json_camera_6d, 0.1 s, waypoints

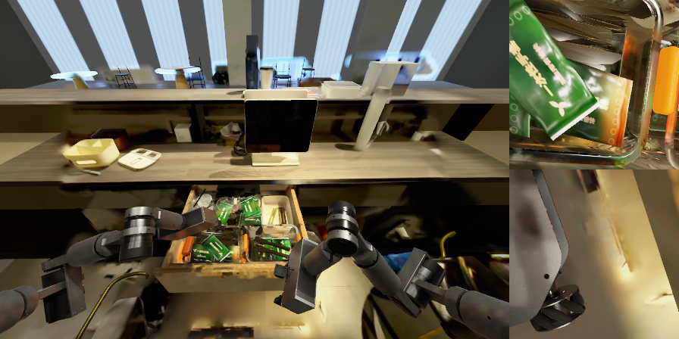R 84 340 505, -24 71 66, 33 -58 74, 72. L -163 209 614, 24 40 89, 93 -37 -8, 72. Base. Head 0 38. Camera 605, 0 -79 -61
{"right": {"position": [0.084, 0.340, 0.505], "rotation": [-0.913, -0.399, 0.089, 0.327, -0.582, 0.744], "gripper": 0.072}, "left": {"position": [-0.163, 0.209, 0.614], "rotation": [-0.295, -0.840, 0.455, 0.926, -0.368, -0.080], "gripper": 0.072}, "base": [0.000, 0.000, 0.000], "head": [0.000, 0.660]}

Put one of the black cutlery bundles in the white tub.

{"right": {"position": [0.084, 0.340, 0.505], "rotation": [-0.910, -0.403, 0.093, 0.332, -0.579, 0.745], "gripper": 0.072}, "left": {"position": [-0.163, 0.209, 0.615], "rotation": [-0.298, -0.839, 0.455, 0.922, -0.376, -0.091], "gripper": 0.072}, "base": [0.020, 0.002, 0.002], "head": [0.000, 0.659]}
